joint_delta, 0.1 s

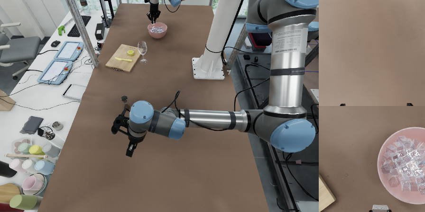R joints 51 -72 116 -101 117 102, 487 -358 221, 8 -5 -100, -80 -60 -3, 23. L joints -92 -85 -96 -106 -134 4, 505 823 262, 21 1 -98, -25 -97 -6, 88. Camera 373 1104 1015, 2 -56 -83, -100 -4 0

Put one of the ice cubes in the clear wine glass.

R499662438393538497477
